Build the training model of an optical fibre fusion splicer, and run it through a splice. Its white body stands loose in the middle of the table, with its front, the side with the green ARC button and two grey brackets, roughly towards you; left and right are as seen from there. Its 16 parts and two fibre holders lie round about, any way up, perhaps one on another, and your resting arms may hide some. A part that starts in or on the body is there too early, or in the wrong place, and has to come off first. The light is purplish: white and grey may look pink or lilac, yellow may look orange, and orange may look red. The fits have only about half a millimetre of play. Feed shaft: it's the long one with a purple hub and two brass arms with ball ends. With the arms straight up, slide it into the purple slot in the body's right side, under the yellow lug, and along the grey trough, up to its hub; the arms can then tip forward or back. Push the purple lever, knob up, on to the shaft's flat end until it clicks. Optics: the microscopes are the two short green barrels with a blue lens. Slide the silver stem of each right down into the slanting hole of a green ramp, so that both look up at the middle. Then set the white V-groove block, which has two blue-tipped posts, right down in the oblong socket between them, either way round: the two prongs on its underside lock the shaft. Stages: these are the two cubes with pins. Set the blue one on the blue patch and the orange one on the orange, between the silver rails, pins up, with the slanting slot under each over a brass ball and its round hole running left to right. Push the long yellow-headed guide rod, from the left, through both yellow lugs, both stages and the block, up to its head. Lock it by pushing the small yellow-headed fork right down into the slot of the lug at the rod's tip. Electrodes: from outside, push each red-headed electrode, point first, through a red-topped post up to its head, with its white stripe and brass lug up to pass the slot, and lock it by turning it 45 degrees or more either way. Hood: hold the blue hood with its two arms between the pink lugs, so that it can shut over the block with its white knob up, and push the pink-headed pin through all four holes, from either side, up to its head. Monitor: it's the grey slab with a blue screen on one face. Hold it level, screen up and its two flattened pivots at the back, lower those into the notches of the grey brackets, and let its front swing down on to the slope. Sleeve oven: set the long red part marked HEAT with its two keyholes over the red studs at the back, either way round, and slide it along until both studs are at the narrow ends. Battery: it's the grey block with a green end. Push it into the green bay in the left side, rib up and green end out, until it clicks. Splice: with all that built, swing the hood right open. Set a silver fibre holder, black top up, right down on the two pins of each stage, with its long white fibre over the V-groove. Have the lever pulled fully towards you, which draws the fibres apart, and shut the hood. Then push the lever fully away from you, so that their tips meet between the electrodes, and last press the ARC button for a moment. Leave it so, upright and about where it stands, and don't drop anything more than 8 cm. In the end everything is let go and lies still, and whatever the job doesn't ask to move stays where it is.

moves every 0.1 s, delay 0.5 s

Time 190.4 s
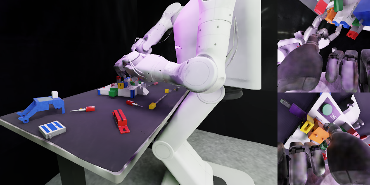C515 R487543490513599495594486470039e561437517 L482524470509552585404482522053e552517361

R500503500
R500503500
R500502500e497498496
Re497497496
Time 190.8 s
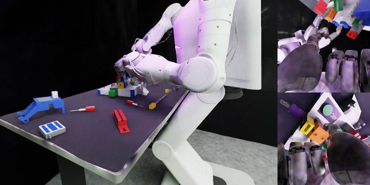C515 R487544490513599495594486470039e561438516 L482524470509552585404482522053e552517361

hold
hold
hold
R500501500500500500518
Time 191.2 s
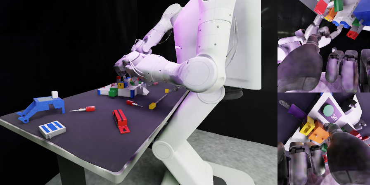C515 R487545490513599495594486470039e560438516 L482524470509552585404482522053e552517361

R500501500500500500518
R501501500500500500511
hold
hold
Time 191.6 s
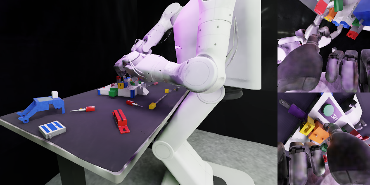C515 R487545490513599495594486470039e560437515 L482524470509552585404482522053e552517361

hold
hold
R499494500
R498489500
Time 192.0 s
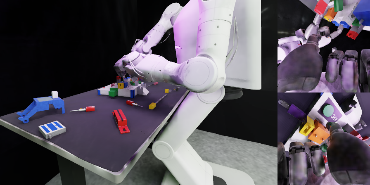C515 R487545490513599495594486470053e560437515 L482524470509552585404482522053e552517361

R498487501
R499486501
R498486500
R498489500
R500495500
hold
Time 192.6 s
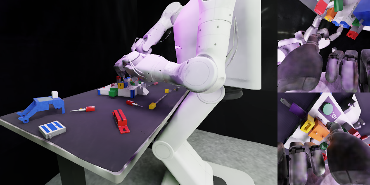C515 R487541490513599495594486470053e561435516 L482524470509552585404482522053e552517361

hold
hold
L502502495499500500485
L505504490498501500485
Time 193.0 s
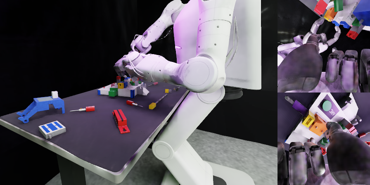C515 R486537490513599495594486470053e561432516 L482524470509552585404482522053e552517361

L506506488497501500494
L506505488497501500500e496495481
L506505488e495494479
L506506488497501500500
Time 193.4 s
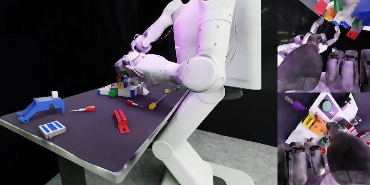C515 R486537490513599495594486470053e562432516 L482524469509552585404482522046e552517360

L506506488497501500500
L504505490497500500500
L505504490
L506505488497501500500
